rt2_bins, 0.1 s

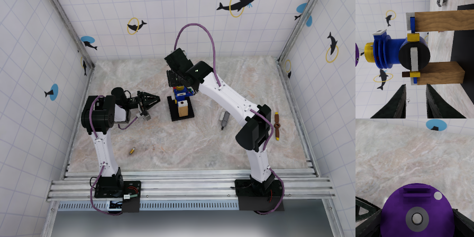R 418 27 264, 68 19 -71, 23 -97 -4, 64. L 405 137 114, 17 -99 -1, 3 2 -100, 20. Camera -174 2 945, 49 4 -87, 0 -100 -4

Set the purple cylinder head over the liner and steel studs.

0 127 128 122 127 129 128 111 128 128 128 128 128 128 203
